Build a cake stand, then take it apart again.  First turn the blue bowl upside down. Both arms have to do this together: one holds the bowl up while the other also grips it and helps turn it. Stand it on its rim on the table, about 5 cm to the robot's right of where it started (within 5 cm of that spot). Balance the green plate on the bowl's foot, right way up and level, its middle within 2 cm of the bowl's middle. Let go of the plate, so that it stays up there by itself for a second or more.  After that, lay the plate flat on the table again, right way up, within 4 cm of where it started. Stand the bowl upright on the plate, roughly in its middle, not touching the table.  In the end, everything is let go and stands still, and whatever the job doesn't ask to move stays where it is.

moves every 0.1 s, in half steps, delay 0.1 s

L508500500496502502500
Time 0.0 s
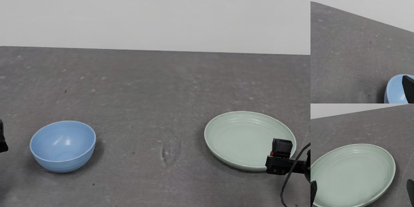C534 R562622397491526596598519504084 L417619406504522597596473502084

L514500499494502504500
L528500500487504511494
L540502500481506515494
L552498499475508521491
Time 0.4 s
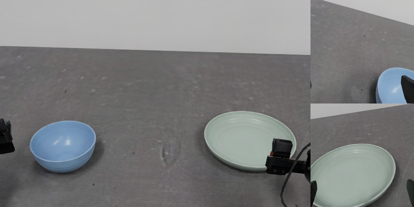C534 R562622397491526596598519504084 L424619406509530595597478497079

L558498499471508526494
L562502499471506526491
L562508499469506526494
L562514499469508526490
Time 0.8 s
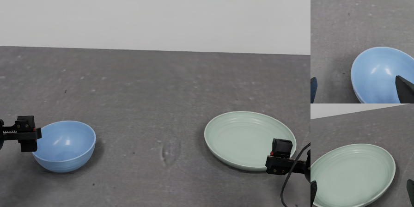C534 R562622397491526596598519504084 L435618405511546588599491492070

L564520498469510526493
L566528496469510526490
L566530496469510528493
L538522498481504519500
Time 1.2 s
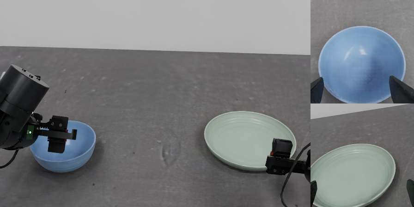C534 R562622397491526596598519504084 L451622405509567574598507482056

L530520498485504517492
L534520498483506517492
L540520498481506517500
L524516497487504511500
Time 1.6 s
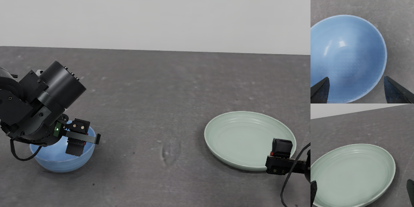C534 R562622397491526596598519504084 L458625405505575566596514477049

L518516497489504511495
L518514497489504511495
L520514497491504511500
L516514495490504509500
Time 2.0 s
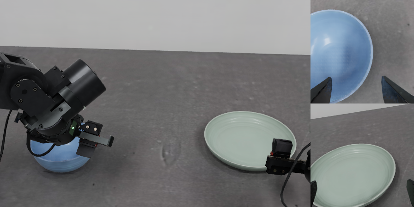C534 R562622397491526596598519504084 L462627404503579561595517474044

L514512497492502508500
L510510497494502506500
L510512497492502506500
L512512497492502508500
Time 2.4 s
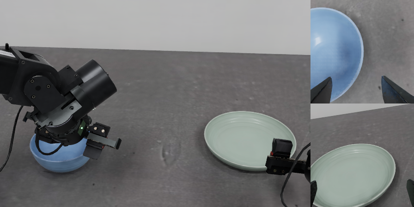C534 R562622397491526596598519504084 L464628404502581558594518472044

L510512497492502508500
L504510498496502506500
L500508498
L498506500
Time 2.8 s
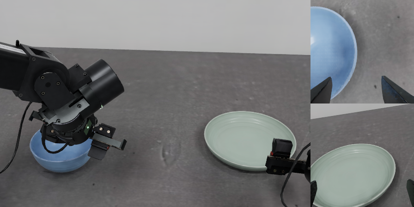C534 R562622397491526596598519504084 L466628404501583556594519471044

L498506500
L498506500
L498506500
L498506500
L498506500
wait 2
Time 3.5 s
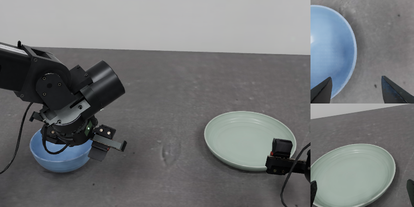C534 R562622397491526596598519504084 L466629404500583556593520470044

hold
L500506506
L501508514
L504518530500500500494
L508526538500500500494
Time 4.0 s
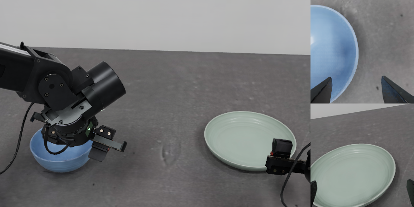C534 R562622397491526596598519504084 L465631406499583556593521471042

L509518526
L509516520500502498489
L507520520500502498490
L505522520500502498494
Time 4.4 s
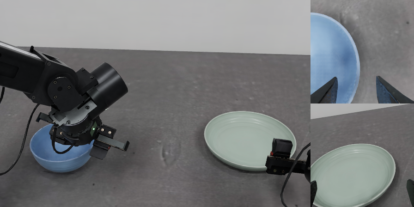C534 R562622397491526596598519504084 L466635411498583555593521471032

L505516514
L505516510500502498494
L502516508500500500494
L502516508
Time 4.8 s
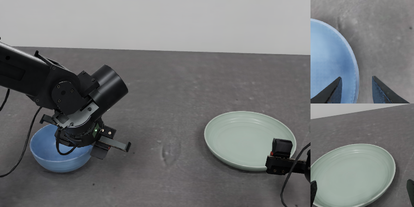C534 R562622397491526596598519504084 L467638413499583556593521471024

L502514508
L500510508
L500510506
L500510504
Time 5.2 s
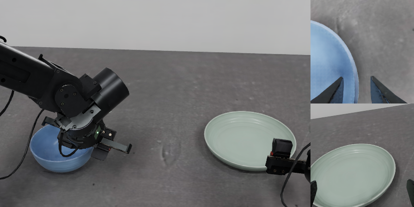C534 R562622397491526596598519504084 L467640415499583556594521471023

L502508502500502498477
L502506500500502498477
L502504500498502500490
hold
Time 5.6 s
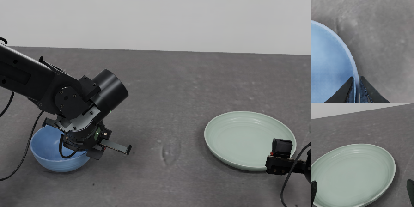C534 R562622397491526596598519504084 L467641415499583556593521471004

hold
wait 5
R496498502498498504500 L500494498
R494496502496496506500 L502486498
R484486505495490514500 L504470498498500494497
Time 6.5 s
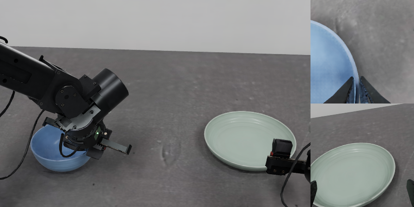C534 R562622397491527596598519504084 L467641415499584555593521470004

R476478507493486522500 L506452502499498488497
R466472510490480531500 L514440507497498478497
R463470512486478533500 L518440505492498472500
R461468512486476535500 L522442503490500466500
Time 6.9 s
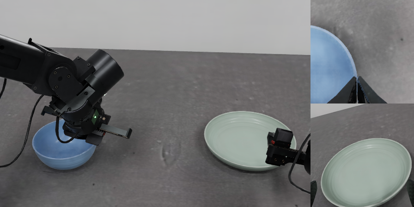C534 R558619399476532592593536512084 L469631416510585552595508470000

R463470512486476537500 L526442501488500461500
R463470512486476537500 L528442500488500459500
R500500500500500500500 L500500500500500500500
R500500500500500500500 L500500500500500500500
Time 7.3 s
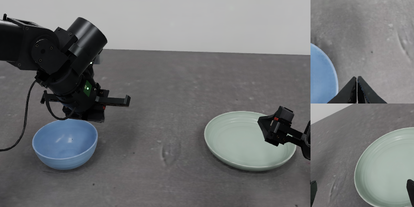C534 R553615401461532586584552518084 L473623416526584547595488470000

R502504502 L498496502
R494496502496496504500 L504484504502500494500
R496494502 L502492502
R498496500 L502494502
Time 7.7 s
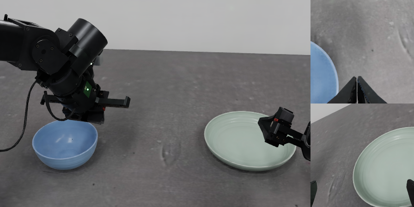C534 R553616401461534586584552517084 L473623416526585546595488470000

L502494502
L500494502
L500494502
R500496502 L502494502
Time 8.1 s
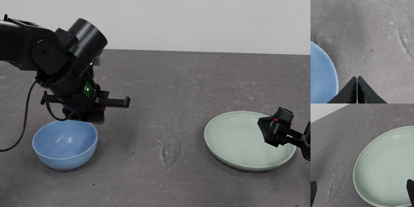C534 R553616401461535585584552517084 L473623416526585546595488470000

L500494502
L500494502
L500494502
L500496500504498502514
L498498496504498506507
L491504490507498514510
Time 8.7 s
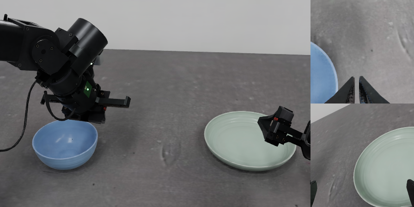C534 R553615401461534586584552517084 L473623416525585546595488470006

L485508483509498520506
L481510479511498523519
L481510481509496524515
L483506485509496522508
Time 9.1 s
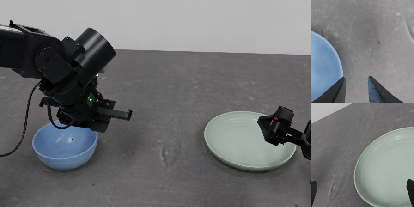C534 R553615401461534585583552517084 L471625412516585550595501469023

L488504493507496514500
L488504495507498510511
L488506493507498512511
L489504491507498514506
